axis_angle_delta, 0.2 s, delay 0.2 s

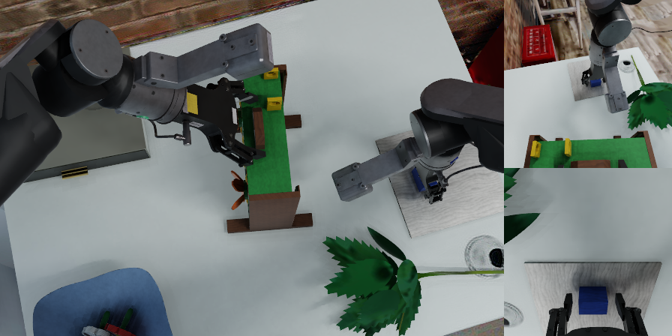R 349 -323 31, 0 -17 -98, 100 0 0, 55. L 434 -66 228, -12 -64 -76, -98 19 0, 70. Camera 157 14 980, 28 -8 -96, -28 -96 0

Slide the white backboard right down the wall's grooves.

right position: 0.0 -0.1 -0.7; rotation: 0.10 0.75 0.65 0.7; gripper: 3.5
left position: -0.1 -0.6 -0.6; rotation: 0.99 -0.12 -0.03 0.4; gripper: 5.2
